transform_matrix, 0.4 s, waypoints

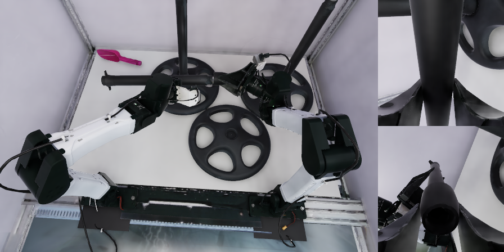R 389 -83 237, 50 86 7, 34 -12 -93, 47. L 382 122 222, 88 -23 -42, -44 -6 -90, 37. Camera -107 9 825, 46 2 -89, 6 -100 0
right matrix: 0.795 0.337 0.505 0.389 -0.494 -0.123 0.861 -0.083 0.352 -0.934 0.069 0.237; gripper: 0.047
left matrix: -0.178 -0.439 0.880 0.382 -0.971 -0.064 -0.229 0.122 0.156 -0.896 -0.415 0.222; gripper: 0.037

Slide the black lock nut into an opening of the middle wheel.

right matrix: 0.812 0.341 0.474 0.374 -0.460 -0.127 0.879 -0.142 0.360 -0.932 0.054 0.241; gripper: 0.002
left matrix: -0.178 -0.439 0.881 0.382 -0.972 -0.064 -0.228 0.121 0.157 -0.896 -0.415 0.222; gripper: 0.000
